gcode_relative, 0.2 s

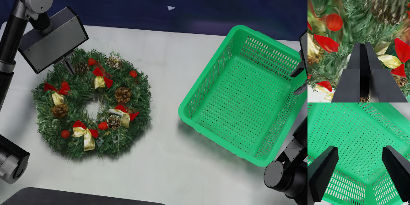R 485 -339 192, 1 13 -99, -99 -16 -3, 39. L 490 225 128, -11 -17 -98, 71 -70 4, 0. Camera 76 -42 974, 38 4 -92, 11 -99 0

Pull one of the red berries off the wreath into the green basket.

T1 G91 G1 X32.6 Y57.3 Z2.4 A-0.3 B-2.2 C2.6 S38.6
